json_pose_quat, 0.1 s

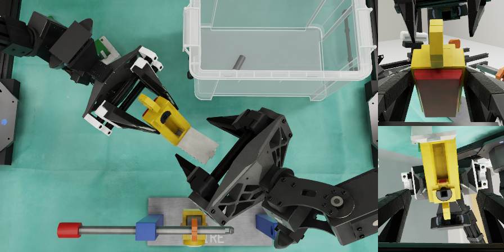R -73 -14 237, 42 61 -67, -76 64 11, 64. L -23 52 203, -57 -78 26, -81 59 -1, 44. Camera -132 2 687, 19 1 -98, 1 -100 -1
{"right": {"position": [-0.073, -0.014, 0.237], "rotation": [0.343, -0.368, 0.837, 0.216], "gripper": 0.064}, "left": {"position": [-0.023, 0.052, 0.203], "rotation": [0.707, 0.274, -0.542, 0.362], "gripper": 0.044}}

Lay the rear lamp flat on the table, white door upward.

{"right": {"position": [-0.054, 0.005, 0.209], "rotation": [0.380, -0.411, 0.806, 0.193]}, "left": {"gripper": 0.032}}
